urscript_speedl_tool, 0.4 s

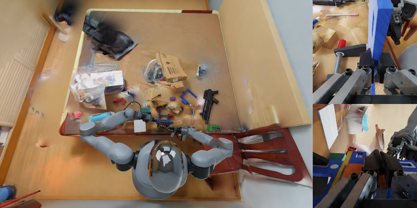R 65 1297 198, -98 0 18, -2 -100 -9, 10. L 17 1270 257, 86 50 -13, -16 3 -99, 8. Camera 1454, 1 95 32, 100 -1 0

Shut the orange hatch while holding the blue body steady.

speedl(in_tool([-0.005, -0.001, -0.002, 0.01, -0.01, 0.00]), a=5) # right
rq_move(55) # right
speedl(in_tool([0.001, 0.008, -0.003, -0.02, 0.00, 0.01]), a=5) # left
rq_move(201) # left
